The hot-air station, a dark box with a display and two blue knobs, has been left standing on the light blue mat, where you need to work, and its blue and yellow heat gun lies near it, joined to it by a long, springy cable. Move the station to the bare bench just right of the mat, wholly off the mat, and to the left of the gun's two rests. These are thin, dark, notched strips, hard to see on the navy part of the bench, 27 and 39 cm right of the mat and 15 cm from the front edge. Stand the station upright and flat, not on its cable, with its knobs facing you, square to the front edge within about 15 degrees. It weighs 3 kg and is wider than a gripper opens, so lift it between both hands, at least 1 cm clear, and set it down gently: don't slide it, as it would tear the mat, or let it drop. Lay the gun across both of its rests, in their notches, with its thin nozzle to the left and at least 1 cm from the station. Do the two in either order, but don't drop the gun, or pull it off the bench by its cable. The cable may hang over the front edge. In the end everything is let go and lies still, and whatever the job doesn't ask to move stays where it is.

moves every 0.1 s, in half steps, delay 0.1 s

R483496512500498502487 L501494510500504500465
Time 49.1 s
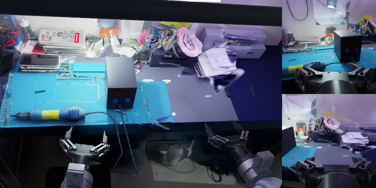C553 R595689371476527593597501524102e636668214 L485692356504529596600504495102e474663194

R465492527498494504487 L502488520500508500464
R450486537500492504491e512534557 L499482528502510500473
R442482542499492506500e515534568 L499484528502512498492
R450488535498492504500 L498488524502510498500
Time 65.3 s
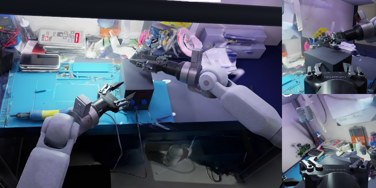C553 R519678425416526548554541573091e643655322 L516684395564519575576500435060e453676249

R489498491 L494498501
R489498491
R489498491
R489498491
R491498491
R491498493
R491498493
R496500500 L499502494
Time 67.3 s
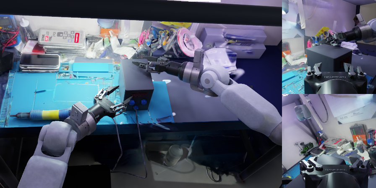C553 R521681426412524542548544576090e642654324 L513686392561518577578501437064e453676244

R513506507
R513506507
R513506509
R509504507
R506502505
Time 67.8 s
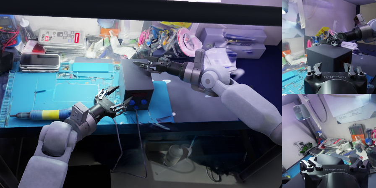C553 R522681427413524542549543576090e642654323 L514687392561518577578501438064e454676244

R504500502
hold
R502500500500500500514
R500500500
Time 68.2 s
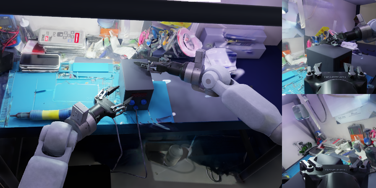C553 R522682427413524543549543576091e642654323 L514687392561518577578501438064e454676244

R500500500502500500496
R500500500500500500491
R500502500500500500492
R500500500
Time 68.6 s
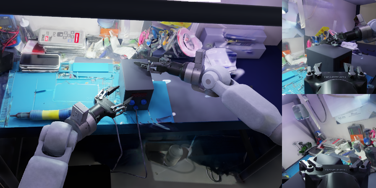C553 R523682427413524543549543576091e642654323 L514687392561518577578501438064e454676244

hold
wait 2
R496500496 L504502502
R495500491 L509504507
R495500489 L511504509
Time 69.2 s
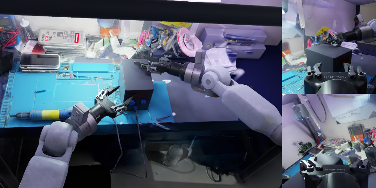C553 R522682427413524543549543576090e642654323 L515687392561518577578501437064e454676244

R495498489 L509504509
R495498491 L505504509500500498500
R496498496 L503502508
L501502506
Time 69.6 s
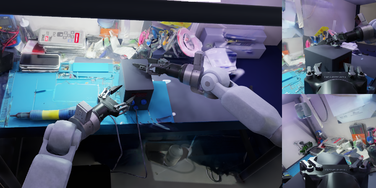C553 R521682425413524543549543576090e643655322 L516687394561517577578501438064e455677245

L503500506
L503500506
L500500500
L500500500
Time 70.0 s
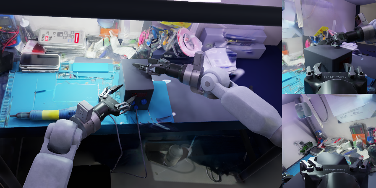C553 R521682425413524543549543576090e643655322 L517688395562517577578500437065e456677246

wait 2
R495502493 L500498502
R491502487500498500500 L500496504
R486502481498496502500 L502496504
R484502480 L502494504
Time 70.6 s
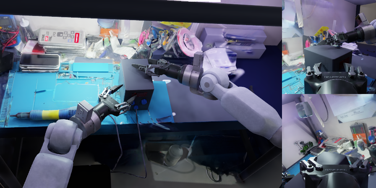C553 R520682424413524543549543576090e643655322 L517688395562517577578500437065e456677246

R484504478498496500500 L500494504
R486504481 L500494504
R482504476498494500500 L500492504
R479504472498492502500 L501492506502500498500
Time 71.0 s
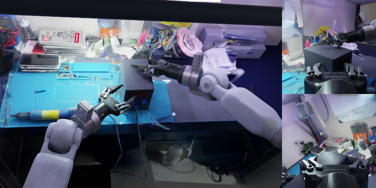C553 R520682423413524543549543576090e643655322 L517688395562518577578500437065e456677247

R475506467498492502500 L501492506
R473506463498490502500 L499490506
R473506463498490502500 L499490506
R473506465498490502500 L499490506
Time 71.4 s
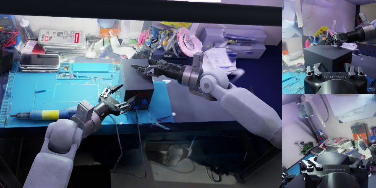C553 R520682423413524543549543576091e643655322 L517688395562517577578500437066e456677247

R473506465498490502500 L499490506
R473506465496492502500 L499490506
R473506465496492502500 L499490506
R473506465496490502500 L499492506
R473506465498490502500 L499492506
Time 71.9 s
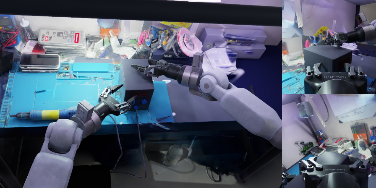C553 R520682423413524543549543576092e643655321 L517688395562517577578500437066e456677247

R473506465498490502500 L499490506
R473506465496490502500 L499490506
R473506465496492502500 L499490506
R470506461496490502500 L499490506502498500490
R466506456496490502500 L499490508504498500490
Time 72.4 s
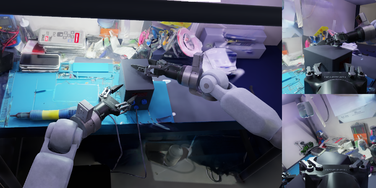C553 R520682423413524543549543576092e643655321 L517688395562517577578500437066e456677247

R463508452496490502500 L501488508504500498491
R459508448496488502500 L501488510
R457508446496488502500 L501486510
R459508448496488502500 L501486510
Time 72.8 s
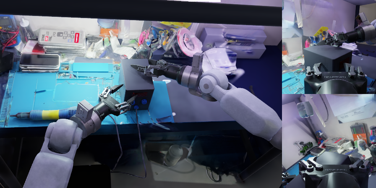C553 R520682423414524544550542575093e643656321 L517688395562517576578500437066e456677247

R459506448496486504507 L501486508
R459506448496486504500 L501486508
R459508448496486504500 L501488510
R459508448496486504500 L501488510
R459508448496486504500 L501486508
R459508446496486504500 L501486508
R459508446496486502500 L501488508
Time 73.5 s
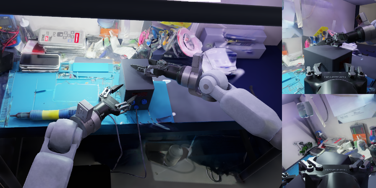C553 R520682423414524545551542575094e643656321 L517688395562517576577500437066e456677247

R459508448494486501500 L501488508
R459508448494486503500 L501488508
R459508448494486503500 L501488508
R459506448496486504500 L501488508
R453502443496486504500 L501482510
R448496441496484504500 L501478510
R446492438496484504500 L503472512506498499490
R444490436495484506500 L503466512508498499490
R442486436495482506500 L503462514508498497490
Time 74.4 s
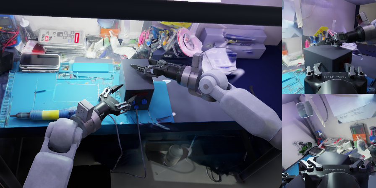C553 R520682424414524545551542575094e643656321 L518688395562517576577500437066e456677247

R440484436497482508500 L502456516508498497490
R440480436497482508500 L502452516510498497490
R440476436497482508500 L502448516510498497490
R440474438497482508500 L502444518513498495490
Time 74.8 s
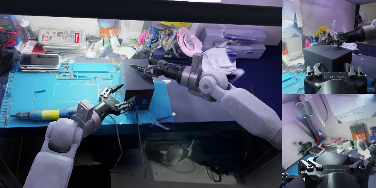C553 R520682424414525545551542575095e643656321 L518688395562518576578500437066e456677247

R438470438499482510500 L502438518513498495490
R438466438499482510500 L502434518515498495490
R438462440499482510500 L502430520515498495490
R438458440499482510500 L502426520515498495490
R438454440499482510500 L502422518515498495490
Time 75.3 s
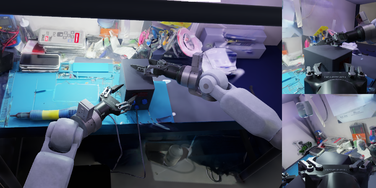C553 R520682424414525545552542575095e643656321 L518688395562518576578500437065e456677247

R438450438501482510500 L502418518515498495490
R438446438501482510500 L502414518517500496490
R438442440501482512500 L500412520517500494490
R436440439501482512500 L500412520517498496490
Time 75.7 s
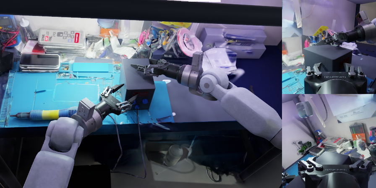C553 R520681423415526545552542574096e644655321 L518686395562519576578500437065e456677247

R438442440501482512500 L500412518517498496490
R440440440501482510500 L500412518517498496490
R440446440501480510500 L500418518517500496490
R440452440501480512500 L500422518517500496490
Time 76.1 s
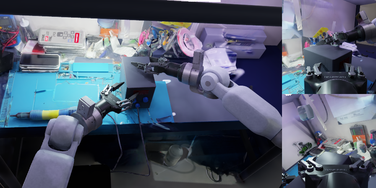C553 R520678424415526545552542574096e644655321 L518684395562519576578500437065e456677248

R438456440501482512500 L498426518517498496490
R440458440501482512500 L500428516517498496490
R440458440501482512500 L500428516515498495490
R440458440501482512500 L500428516515498495490
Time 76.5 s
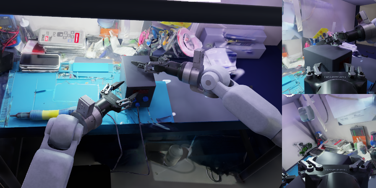C553 R520677424415526545552542574096e644655322 L518683395562519576578500437065e455677248

R440458440501482512500 L500430516517498496490
R440458440501482512500 L500430516517500496490
R440458440501482510500 L500430516517500494490
R440458440501482510500 L500430516517498494490
R440458440499482512500 L500430516517498496490
